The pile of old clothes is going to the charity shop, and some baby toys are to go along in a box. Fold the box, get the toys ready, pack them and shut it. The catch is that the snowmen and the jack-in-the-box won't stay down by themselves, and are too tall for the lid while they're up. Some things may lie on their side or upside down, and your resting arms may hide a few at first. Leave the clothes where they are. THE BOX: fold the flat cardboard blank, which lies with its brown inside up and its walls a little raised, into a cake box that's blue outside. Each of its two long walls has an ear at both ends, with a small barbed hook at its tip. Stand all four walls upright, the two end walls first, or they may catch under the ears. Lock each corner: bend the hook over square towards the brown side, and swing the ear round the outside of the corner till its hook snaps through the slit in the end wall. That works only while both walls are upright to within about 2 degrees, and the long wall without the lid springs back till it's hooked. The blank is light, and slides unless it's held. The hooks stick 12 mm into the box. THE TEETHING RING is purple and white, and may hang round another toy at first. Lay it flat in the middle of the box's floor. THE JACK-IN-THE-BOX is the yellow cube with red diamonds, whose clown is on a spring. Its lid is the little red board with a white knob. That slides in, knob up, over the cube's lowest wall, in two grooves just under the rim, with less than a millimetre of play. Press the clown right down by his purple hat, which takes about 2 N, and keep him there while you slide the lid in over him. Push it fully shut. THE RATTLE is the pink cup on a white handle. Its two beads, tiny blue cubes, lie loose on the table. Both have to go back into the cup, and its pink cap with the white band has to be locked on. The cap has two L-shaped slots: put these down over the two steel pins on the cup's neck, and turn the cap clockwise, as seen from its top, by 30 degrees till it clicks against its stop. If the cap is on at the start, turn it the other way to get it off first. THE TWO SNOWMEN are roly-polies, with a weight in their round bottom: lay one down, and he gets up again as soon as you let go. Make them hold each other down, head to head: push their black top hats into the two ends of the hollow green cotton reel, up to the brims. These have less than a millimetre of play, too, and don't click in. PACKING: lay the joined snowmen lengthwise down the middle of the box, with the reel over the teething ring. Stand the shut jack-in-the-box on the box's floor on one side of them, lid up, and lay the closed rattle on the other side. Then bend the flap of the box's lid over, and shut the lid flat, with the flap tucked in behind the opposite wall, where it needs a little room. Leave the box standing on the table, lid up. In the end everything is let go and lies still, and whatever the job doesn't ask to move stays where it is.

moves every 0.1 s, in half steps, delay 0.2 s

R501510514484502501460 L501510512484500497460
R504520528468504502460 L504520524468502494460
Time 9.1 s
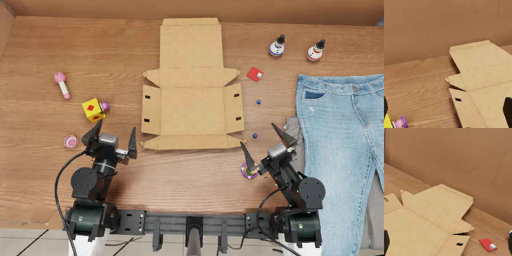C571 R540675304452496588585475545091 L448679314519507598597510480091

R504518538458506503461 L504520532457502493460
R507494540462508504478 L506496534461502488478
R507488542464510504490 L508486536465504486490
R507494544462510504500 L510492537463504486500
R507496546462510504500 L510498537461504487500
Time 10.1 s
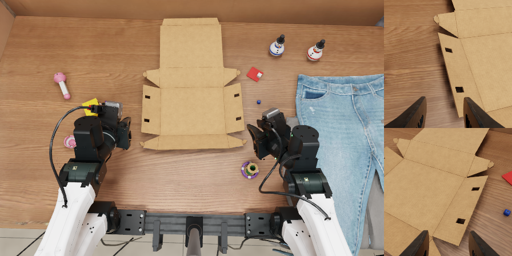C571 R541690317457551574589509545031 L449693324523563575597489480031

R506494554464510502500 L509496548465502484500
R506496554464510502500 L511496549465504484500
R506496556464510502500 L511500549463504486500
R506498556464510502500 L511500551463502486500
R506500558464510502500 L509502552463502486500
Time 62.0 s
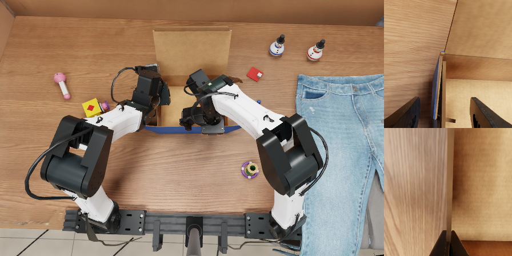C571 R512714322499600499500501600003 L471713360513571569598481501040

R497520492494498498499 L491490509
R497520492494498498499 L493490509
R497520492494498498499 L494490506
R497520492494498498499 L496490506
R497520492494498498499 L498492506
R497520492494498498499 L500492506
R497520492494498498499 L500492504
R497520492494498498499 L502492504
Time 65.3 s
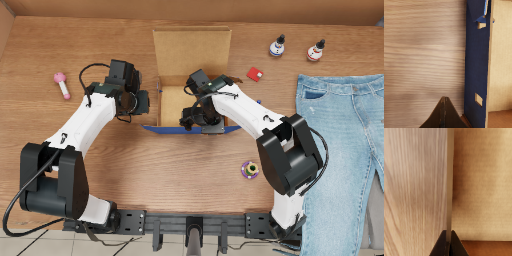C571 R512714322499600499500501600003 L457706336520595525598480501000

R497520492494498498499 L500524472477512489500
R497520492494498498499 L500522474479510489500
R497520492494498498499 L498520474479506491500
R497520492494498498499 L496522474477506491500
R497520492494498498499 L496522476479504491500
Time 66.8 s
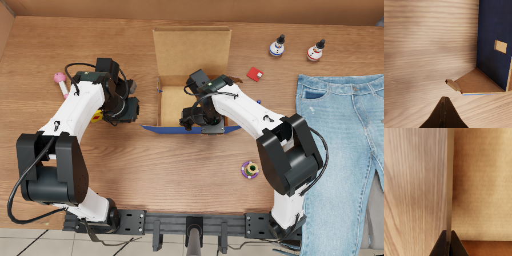C571 R512714322499600499500501600003 L453707327526597502597475495000

R497520492494498498499 L503510492492498497500
R497520492494498498499 L502506494
R497520492494498498499
R497520492494498498499
R497520492494498498499
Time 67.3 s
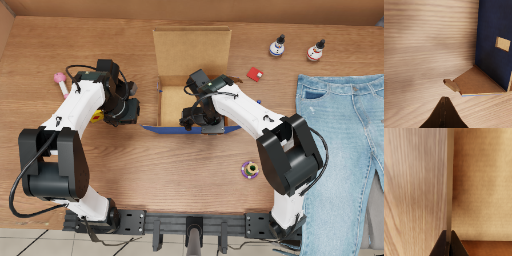C571 R512714322499600499500501600003 L453709326528596498596472497000

R497520492494498498499
R497520492494498498499
R497520492494498498499 L498522500
R497520492494498498499 L496542500
R497520492494498498499 L494560496
R497520492494498498499 L493570486
R497520492494498498499 L495550486
R497520492494498498499 L497528486
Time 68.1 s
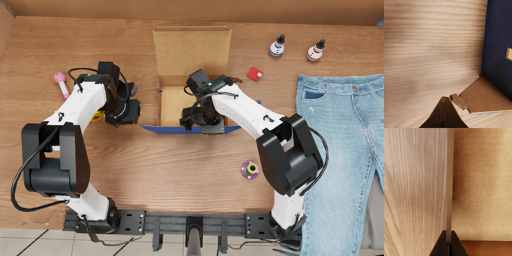C571 R512714322499600499500501600003 L453716328528596499596472497000

R497520492494498498499 L499512490
R497520492494498498499 L499508492
R497520492494498498499 L499508492
R497520492494498498499 L499506492
R497520492494498498499 L506504498500514500500
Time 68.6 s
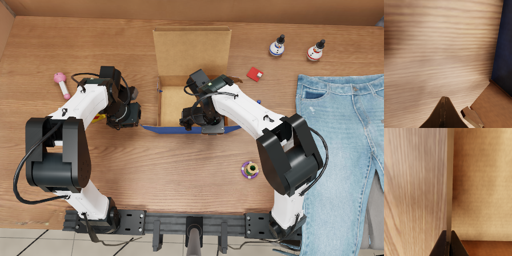C571 R512714322499600499500501600003 L453719326528596497596472498000

R497520492494498498499 L512502503502526500500
R497520492494498498499 L520502507502536500500
R497520492494498498499 L525496514502540500500
R497520492494498498499 L527490518506544500500
R497520492494498498499 L527488516508546499500
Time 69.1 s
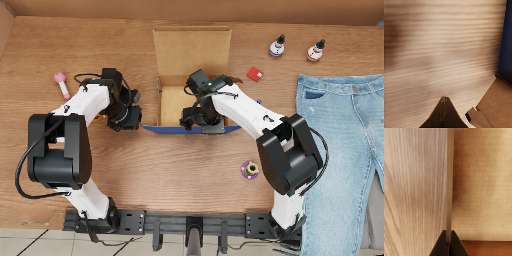C571 R512714322499600499500501600003 L453721325528596493595471490000

R497520492494498498499 L527490510506548500500
R497520492494498498499 L529490508506550500500
R497520492494498498499 L521492509506536502500
R497520492494498498499 L513492511506522502500
R497520492494498498499 L507492512504512502500
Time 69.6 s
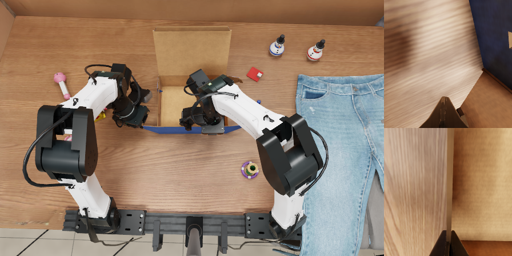C571 R512714322499600499500501600003 L458721325527595486588470463000

R497520492494498498499 L507492512504508502500
R497520492494498498499 L485490515504508502500
R497520492494498498499 L463486518504506502500
R497520492494498498499 L464486506504490502500
R497520492494498498499 L472488496504474504500
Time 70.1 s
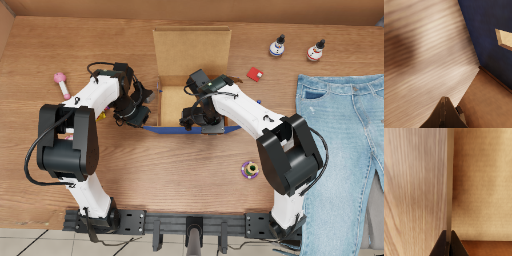C571 R512714322499600499500501600003 L457720326526595485586470459000

R497520492494498498499 L487486479502462504500
R497520492494498498499 L492478470502452502500
R497520492494498498499 L494472472504446502500
R497520492494498498499 L494472472502442502500
R497520492494498498499 L504476476500448500500
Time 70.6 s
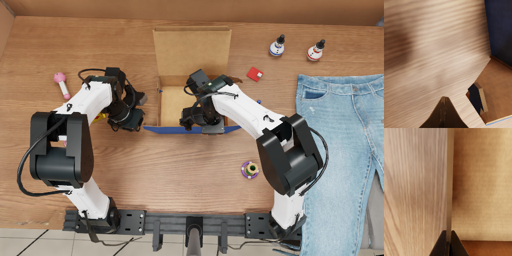C571 R512714322499600499500501600003 L454719322527596491593471476000

R497520492494498498499 L513480481500454500500
R497520492494498498499 L529484490502470498500
R497520492494498498499 L544486493502480498500
R497520492494498498499 L542488505502490498500
R497520492494498498499 L535488514502492498500
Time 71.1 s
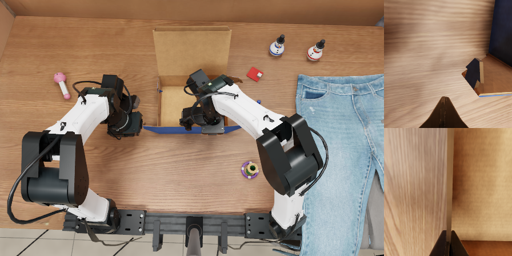C571 R512714322499600499500501600003 L456717319527596497596473498000

R497520492494498498499 L520488533502492498500
R497520492494498498499 L513488551504494498500
R497520492494498498499 L516490559
R497520492494498498499 L520492555
R497520492494498498499 L529492548
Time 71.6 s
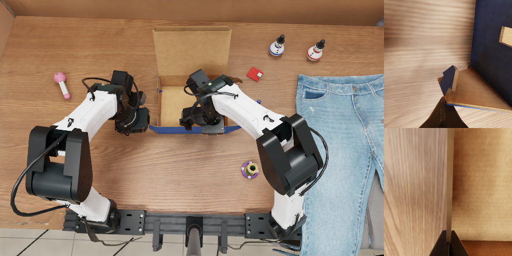C571 R512714322499600499500501600003 L460717324527596497596473500000

R497520492494498498499 L541492543
R497520492494498498499 L534490528
R497520492494498498499 L521490517
R497520492494498498499 L501470510500496504500
R497520492494498498499 L491448511501498510500
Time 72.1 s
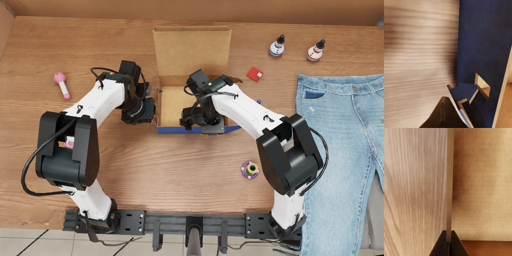C571 R512714322499600499500501600003 L464717330528596498596472501000

R497520492494498498499 L495436514506498524540
R497520492494498498499 L501432518510500535540
R497520492494498498499 L515448515512500535530
R497520492494498498499 L521462515514498533509
R497520492494498498499 L512484507512494529500
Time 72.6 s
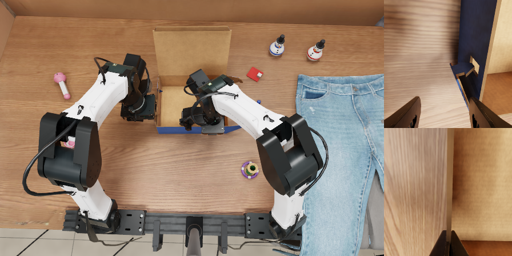C571 R512714322499600499500501600003 L465710329515599494599485499044

R497520492494498498499 L509496507510492527500
R497520492494498498499 L503508510507492520500
R497520492494498498499 L499514510507492514500
R497520492494498498499 L495516510505494510500
R497520492494498498499 L496516506505496508500
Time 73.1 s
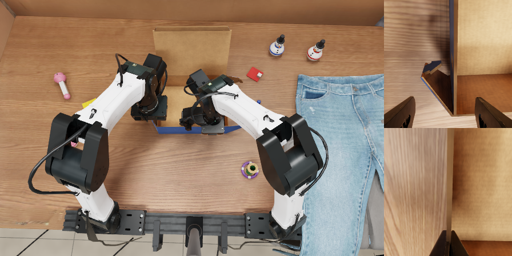C571 R512714322499600499500501600003 L468710328503600496600497499048

R497520492494498498499 L496522498501498508500
R497520492494498498499 L496524494498498506500
R497520492494498498499 L495526492498498506500
R497520492494498498499 L496520494498498506500
R497520492494498498499 L496514494498498506500
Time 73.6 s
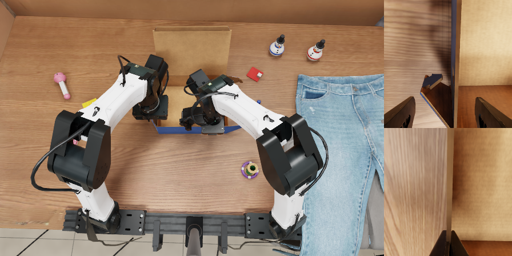C571 R512714322499600499500501600003 L468713330502600499600498500048

R497520492494498498499 L496510494500498506500
R497520492494498498499 L496508494500498506500
R497520492494498498499 L496508494500498506500
R497520492494498498499 L496504496
R497520492494498498499 L498502498
